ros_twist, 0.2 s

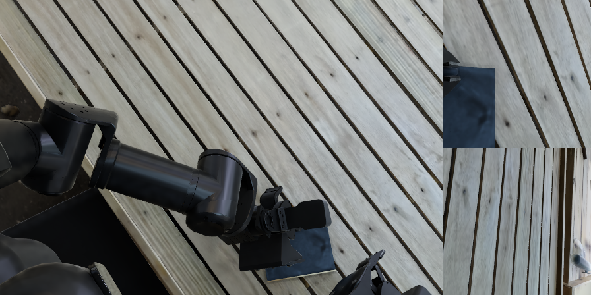R 465 -213 128, 80 15 -58, 17 -99 -3, 105. L 367 -32 23, 49 -23 -84, -43 -90 0, 9. Camera 217 13 1185, 9 14 -99, 83 -56 0

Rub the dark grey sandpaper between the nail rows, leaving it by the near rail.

right_twist: {linear: {x: 0.000, y: 0.000, z: 0.000}, angular: {x: 0.00, y: 0.00, z: 0.00}}
right_gripper: {position: 0.105}
left_twist: {linear: {x: -0.006, y: 0.147, z: -0.002}, angular: {x: -0.01, y: -0.03, z: 0.09}}
left_gripper: {position: 0.000}
